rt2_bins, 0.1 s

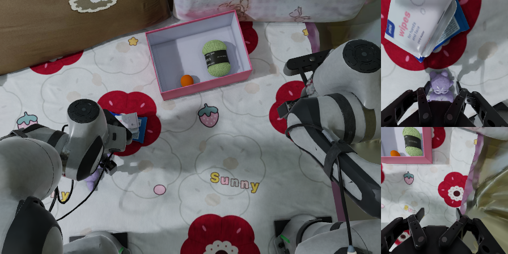R 343 -285 199, 0 0 -100, 18 -98 0, 89. L 275 295 9, -19 13 -97, -74 -67 5, 74. Camera 113 26 1111, 22 -2 -97, -7 -100 0

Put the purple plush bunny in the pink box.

0 128 128 128 128 128 128 1 128 128 128 128 127 128 136
